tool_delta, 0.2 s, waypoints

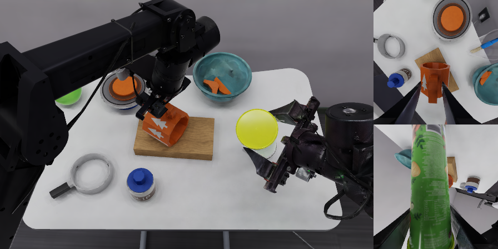R 126 511 300, -58 53 62, -48 40 -78, 67. L -65 563 401, -23 97 11, 54 3 84, 39. Camera 708, -1 85 53, 100 1 0

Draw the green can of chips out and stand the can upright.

R489482500501499521483 L499498495500499501501
